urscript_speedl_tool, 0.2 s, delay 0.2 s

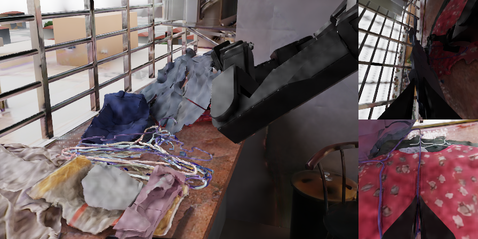R 118 460 1508, -58 62 54, 69 1 73, 4. L 120 234 1295, -40 31 86, 43 90 -12, 17. Camera 492, 0 32 95, 100 0 0

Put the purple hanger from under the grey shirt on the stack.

speedl(in_tool([-0.003, -0.005, 0.005, 0.00, 0.00, 0.00]), a=5) # right
rq_move(255) # right
speedl(in_tool([0.000, 0.000, 0.000, 0.00, 0.00, 0.00]), a=5) # left
rq_move(255) # left
